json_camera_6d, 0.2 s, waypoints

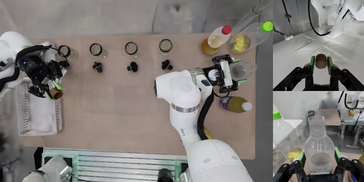R 405 -79 657, 98 -20 9, 21 98 -5, 71. L -259 4 548, 69 62 -38, 64 -76 -8, 33. Camera 852, -14 -1 -99
{"right": {"position": [0.405, -0.079, 0.657], "rotation": [0.075, -0.063, -0.995, 0.206, 0.977, -0.046], "gripper": 0.071}, "left": {"position": [-0.259, 0.004, 0.548], "rotation": [0.340, 0.186, 0.922, 0.642, -0.763, -0.083], "gripper": 0.033}}

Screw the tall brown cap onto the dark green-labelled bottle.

{"right": {"position": [0.375, -0.072, 0.648], "rotation": [0.076, -0.063, -0.995, 0.204, 0.978, -0.046], "gripper": 0.031}, "left": {"position": [-0.233, 0.009, 0.547], "rotation": [0.227, 0.084, 0.970, 0.642, -0.762, -0.085], "gripper": 0.000}}
